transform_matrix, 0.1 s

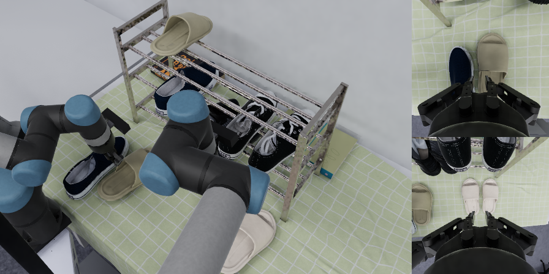R 303 -109 261, 10 -13 -99, 0 -99 13, 28. L 274 252 94, 18 7 -98, -3 -100 -7, 28. Camera -90 -412 1065, 49 40 -78, 63 -78 0
right matrix: 0.995 0.000 0.096 0.303 0.012 -0.992 -0.125 -0.109 0.096 0.126 -0.987 0.261; gripper: 0.028
left matrix: 0.983 -0.032 0.181 0.274 -0.045 -0.997 0.068 0.252 0.178 -0.075 -0.981 0.094; gripper: 0.028

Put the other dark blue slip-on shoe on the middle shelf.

right matrix: 0.995 0.000 0.095 0.303 0.012 -0.992 -0.126 -0.109 0.094 0.126 -0.988 0.261
left matrix: 0.992 -0.023 0.124 0.258 -0.034 -0.996 0.086 0.253 0.122 -0.089 -0.989 0.098
